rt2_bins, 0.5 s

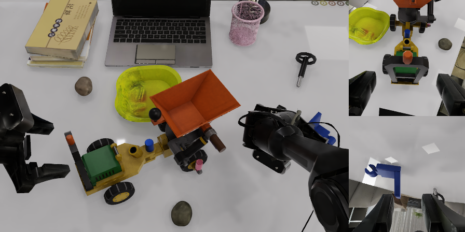R 437 -323 59, 48 -60 -64, 68 72 -17, 33. L 303 168 193, 30 -64 -71, -90 -43 1, 75. Camera 6 -37 726, 56 -1 -83, -1 -100 0

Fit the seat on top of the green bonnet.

0 128 128 126 128 129 128 162 128 128 128 128 128 128 41
